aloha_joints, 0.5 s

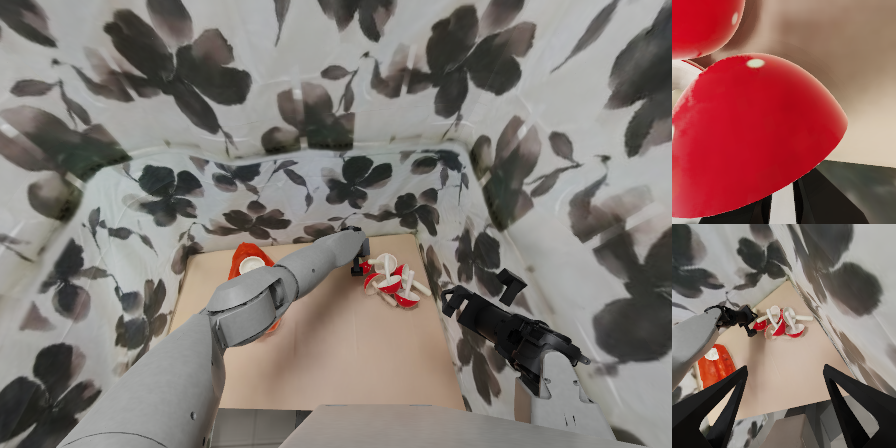R joints 36 -5 -4 144 -75 -54 -60, 318 -224 392, 57 8 -82, -39 -85 -36, 89. L joints 41 9 -76 -43 -81 -31 31, 612 -26 50, 21 -16 -96, 0 99 -17, 17. Torso joints -47. Base. Head 0 58. Camera 162 59 978, 54 0 -84, 0 -100 0
[0.707, 0.161, -1.326, -0.747, -1.409, -0.537, 0.536, 0.19, 0.629, -0.083, -0.065, 2.516, -1.303, -0.949, -1.041, 0.99, -0.047, 0.000, 0.000, 0.000, 0.000, 1.007]

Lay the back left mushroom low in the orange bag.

[0.675, 0.367, -1.269, -1.070, -1.329, -0.559, 0.711, 0.00, 0.629, -0.083, -0.065, 2.516, -1.303, -0.949, -1.041, 0.99, -0.047, 0.000, 0.000, 0.000, 0.000, 1.006]
